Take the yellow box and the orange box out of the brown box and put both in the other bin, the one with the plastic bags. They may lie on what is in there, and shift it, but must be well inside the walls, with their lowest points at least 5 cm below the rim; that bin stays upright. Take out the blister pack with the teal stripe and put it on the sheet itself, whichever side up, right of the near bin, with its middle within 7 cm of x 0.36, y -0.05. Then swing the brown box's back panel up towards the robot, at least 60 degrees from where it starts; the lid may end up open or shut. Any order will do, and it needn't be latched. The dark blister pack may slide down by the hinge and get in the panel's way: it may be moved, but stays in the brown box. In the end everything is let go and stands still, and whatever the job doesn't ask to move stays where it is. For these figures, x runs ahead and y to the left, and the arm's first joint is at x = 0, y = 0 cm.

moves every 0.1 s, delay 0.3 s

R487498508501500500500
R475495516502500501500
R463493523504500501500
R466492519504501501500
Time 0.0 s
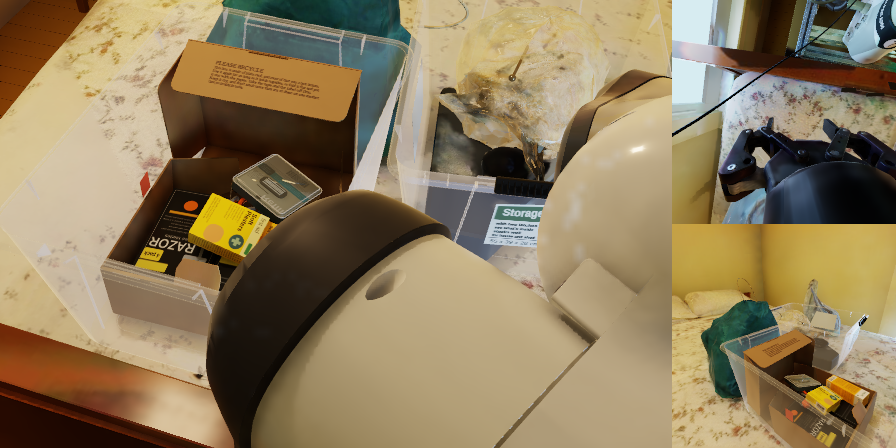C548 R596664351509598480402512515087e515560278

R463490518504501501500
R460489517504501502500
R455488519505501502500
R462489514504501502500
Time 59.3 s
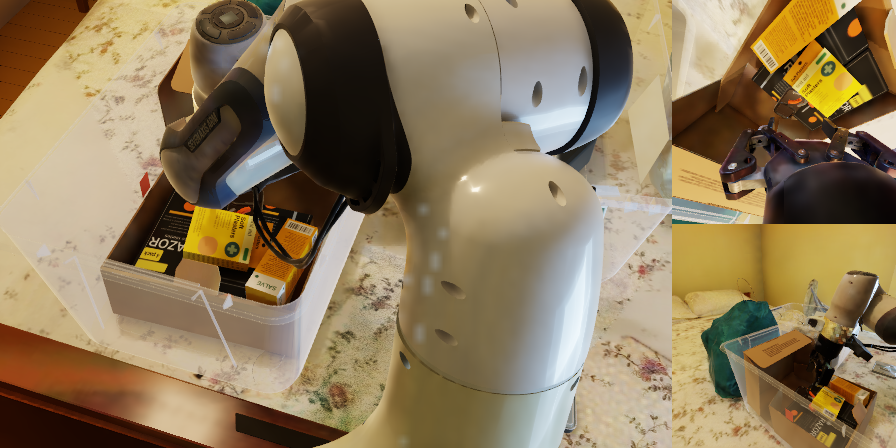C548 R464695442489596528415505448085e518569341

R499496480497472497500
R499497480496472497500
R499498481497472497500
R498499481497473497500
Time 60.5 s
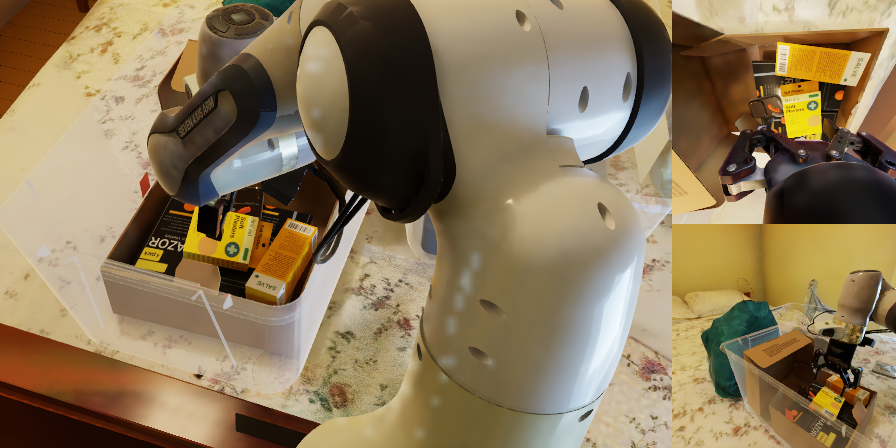C548 R463696427485598512473508404087e523566337

R498494498498494501500
R497494499498497501500
R497494500
R497494500
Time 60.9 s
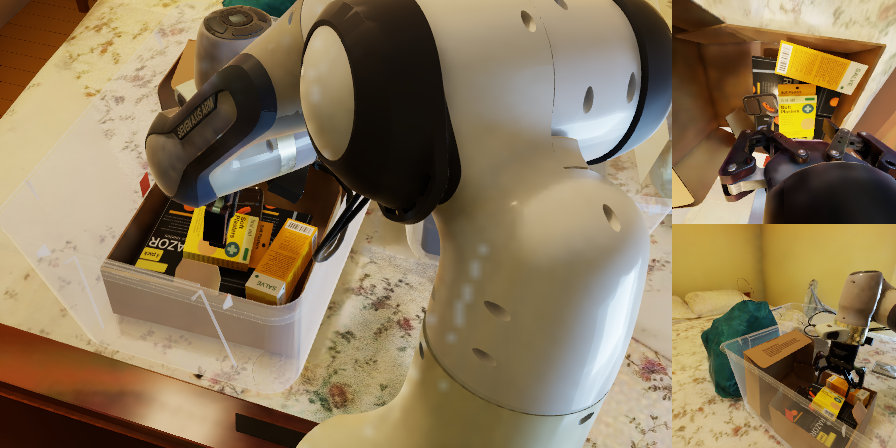C548 R463697425485598510484507402087e523566337

R497494501
R497494501
R497494501
R497494501
R497494501
R497494502
R498494503
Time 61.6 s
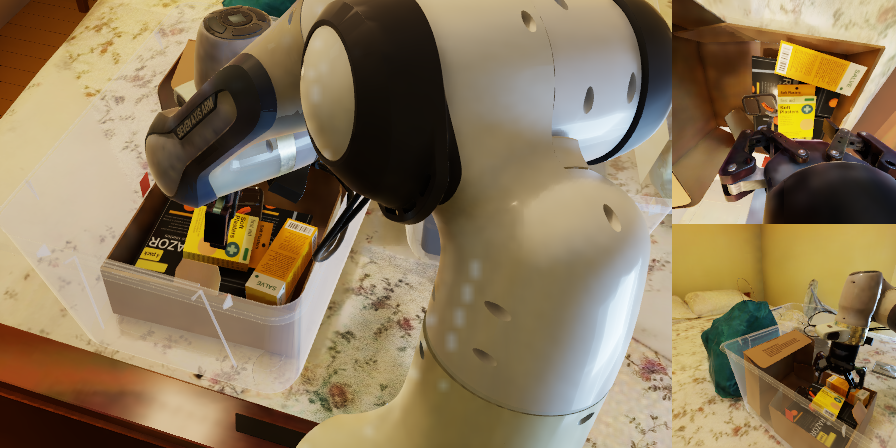C548 R463697425485598509485507401087e523566337

R499495503
R499497502
R500497502
R500497502
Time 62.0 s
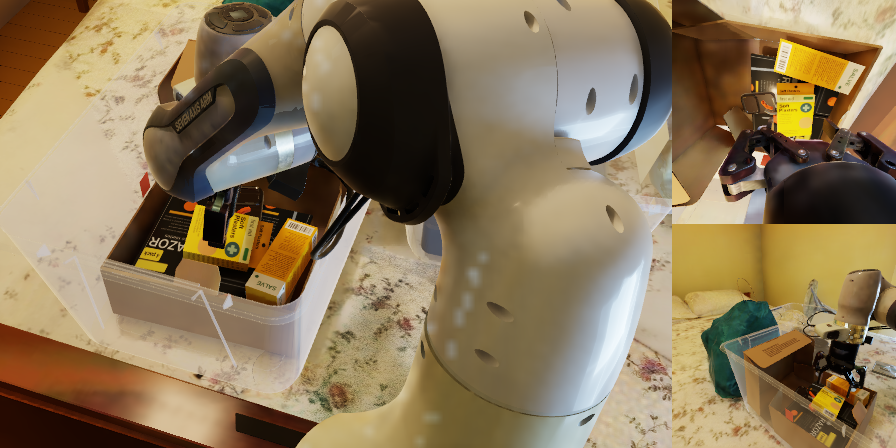C548 R462696424484598508486506401087e524566337

R500497502
R500497502
R499497502
R499498502
R500498502
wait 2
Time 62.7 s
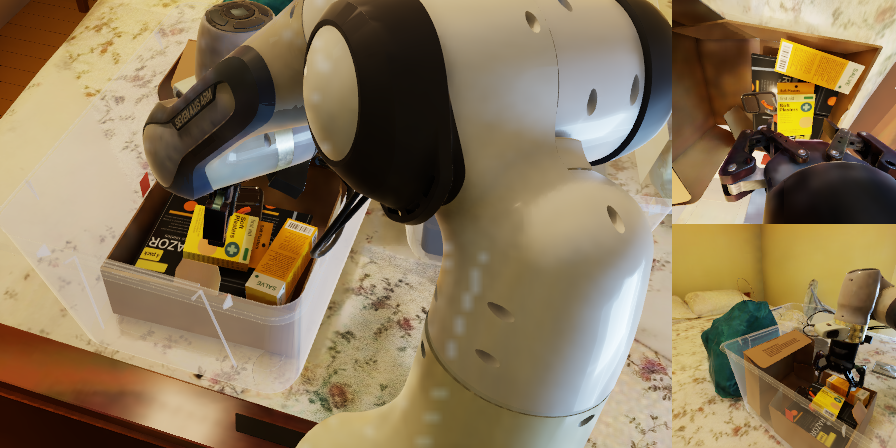C548 R462696425484598508486505401087e523566337

R498510501504501498500
R497519502507501496500
R495526502510502494500
R493528501510502495500
R492527500507502498500
R493524501504501500500
R494521503503501501500
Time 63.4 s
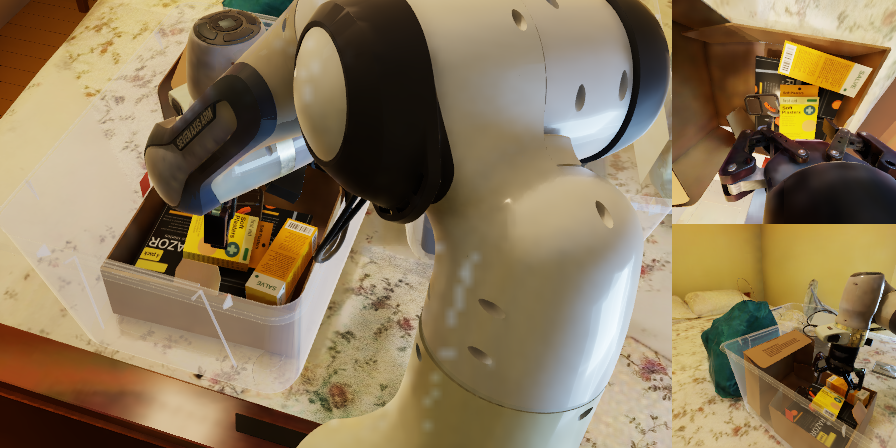C548 R463699425489599513487511402087e522567338

R495517503502501502500
R493516504502501502500
R492516504502501502500
R491516505502501502500
